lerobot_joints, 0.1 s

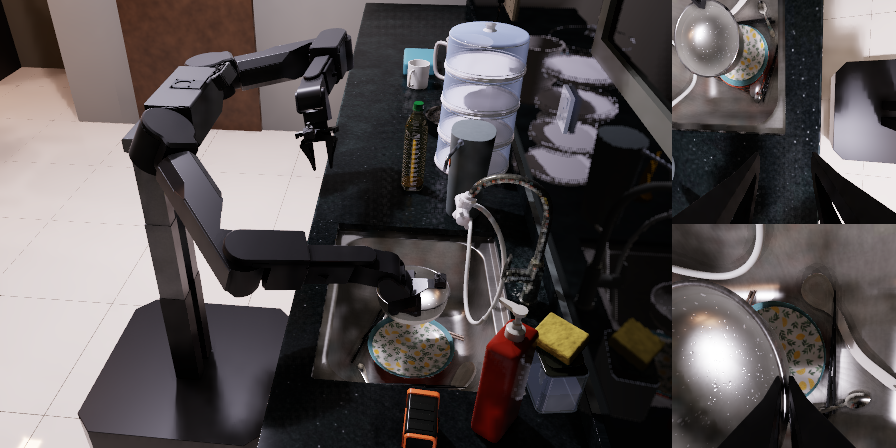R joints -62 45 75 -67 -91 -14 47, 593 -316 -22, 43 23 -87, 6 -97 -23, 6. L joints 97 -23 -91 118 85 5 -70, 341 -33 195, 19 -34 -92, -98 0 -20, 40. Camera 520 -1363 932, -9 82 -56, 99 11 0
{"right_j1.pos": -62.1, "right_j2.pos": 45.1, "right_j3.pos": 74.9, "right_j4.pos": -67.1, "right_j5.pos": -91.1, "right_j6.pos": -14.0, "right_j7.pos": 47.0, "right_grip.pos": 6, "left_j1.pos": 96.7, "left_j2.pos": -22.6, "left_j3.pos": -90.6, "left_j4.pos": 118.0, "left_j5.pos": 84.7, "left_j6.pos": 5.2, "left_j7.pos": -70.1, "left_grip.pos": 40}

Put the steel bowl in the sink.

{"right_j1.pos": -56.7, "right_j2.pos": 39.6, "right_j3.pos": 74.1, "right_j4.pos": -53.5, "right_j5.pos": -88.5, "right_j6.pos": -6.3, "right_j7.pos": 43.4, "right_grip.pos": 0, "left_j1.pos": 98.4, "left_j2.pos": -22.6, "left_j3.pos": -92.5, "left_j4.pos": 118.1, "left_j5.pos": 85.6, "left_j6.pos": 5.3, "left_j7.pos": -68.4, "left_grip.pos": 40}
